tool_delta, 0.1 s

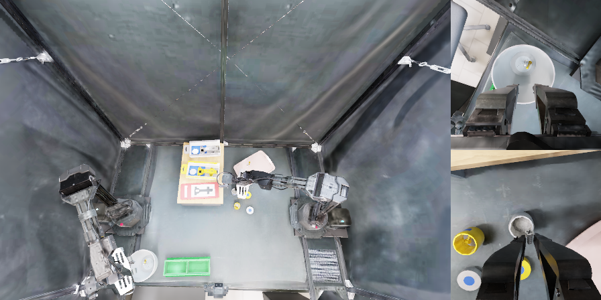R 93 1082 303, -26 96 3, 12 0 99, 7. L -349 962 -58, -1 100 2, -49 -2 87, 19. Camera 1135, 2 90 44, 100 -3 0

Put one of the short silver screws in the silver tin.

R507494497500502499493 L500500500500500500501
